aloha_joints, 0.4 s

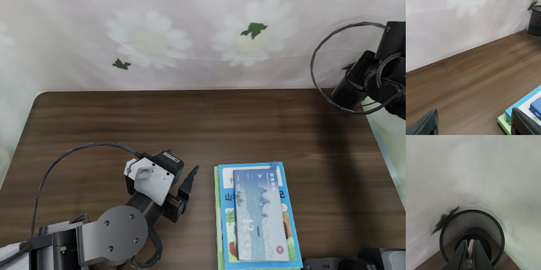R joints -3 90 54 0 30 19, 426 -424 166, 68 -53 -51, -61 -79 1, 6. L joints -72 73 23 28 -39 -13, 204 32 157, 82 -50 -28, -52 -85 -1, 60. Camera 56 -3 565, 45 -2 -89, -2 -100 1
[-1.257, 1.270, 0.406, 0.488, -0.674, -0.233, 0.61, -0.046, 1.565, 0.938, 0.000, 0.516, 0.336, 0.06]

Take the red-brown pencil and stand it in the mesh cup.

[-1.257, 1.270, 0.406, 0.488, -0.674, -0.233, 0.61, -0.053, 1.595, 0.918, 0.049, 0.509, 0.328, 0.00]
